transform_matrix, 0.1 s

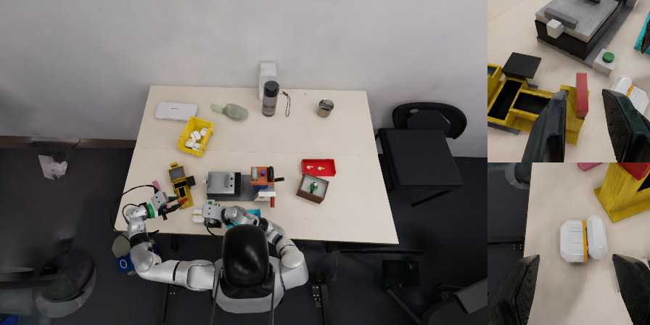R 217 160 72, 10 78 -62, 99 -12 2, 57. L 277 269 100, 41 -77 -48, -87 -48 3, 27. Camera 2 0 1058, 41 0 -91, -4 -100 -2
right matrix: 0.056 0.993 0.105 0.217 0.619 -0.117 0.777 0.160 0.783 0.021 -0.621 0.072; gripper: 0.057
left matrix: 0.254 -0.874 0.414 0.277 -0.407 -0.485 -0.774 0.269 0.877 0.029 -0.479 0.100; gripper: 0.027

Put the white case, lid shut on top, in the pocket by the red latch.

right matrix: 0.046 0.996 0.079 0.219 0.646 -0.090 0.758 0.175 0.762 0.016 -0.647 0.074
left gripper: 0.028
